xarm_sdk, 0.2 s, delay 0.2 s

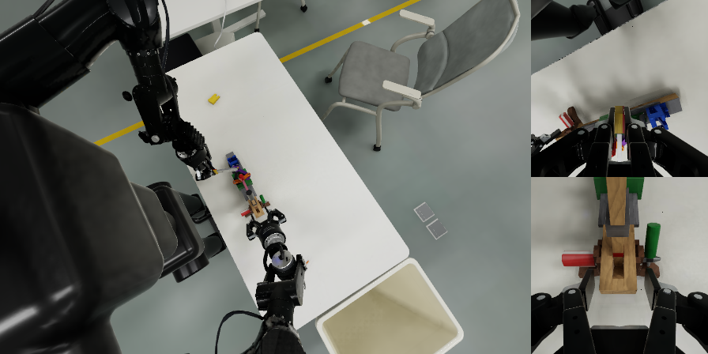R 284 -86 65, 0 64 -77, 100 0 -1, 53. L 200 116 129, 10 -23 -97, 40 90 -18, 13. Camera 280 -142 846, 11 21 -97, 89 -46 0
right.set_servo_cartesian([283.9, -86.5, 65.0, -179.6, -40.0, 89.7])
right.set_gripper_position(519)
left.set_servo_cartesian([199.8, 116.1, 129.2, -169.7, 10.3, 157.9])
left.set_gripper_position(129)

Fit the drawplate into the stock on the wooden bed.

right.set_servo_cartesian([282.9, -85.6, 65.1, -179.5, -40.2, 89.5])
right.set_gripper_position(522)
left.set_servo_cartesian([172.8, 130.0, 93.4, -168.4, 5.9, 167.3])
left.set_gripper_position(0)
